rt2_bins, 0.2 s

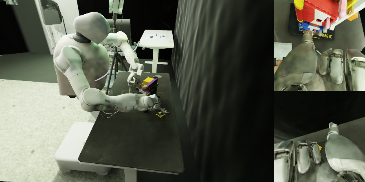R 613 -179 94, 99 8 -13, 12 -93 36, 94, tips -67 -41 197, -71 -153 196, -28 -79 96, -7 -84 89, 10 -90 78. L 396 53 88, 56 -69 -47, -82 -55 -17, 92, tips -56 43 197, -57 151 197, -25 77 97, -6 79 93, 13 85 83. Camera 473 -1095 816, -6 84 -53, 100 7 0

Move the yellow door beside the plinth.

0 116 131 114 149 152 126 0 128 128 128 128 128 128 128 128 128 128 128 128 128 128 128 128 128 128 128 128 128 11 128 128 128 128 128 128 128 128 128 128 128 128 128 128 128
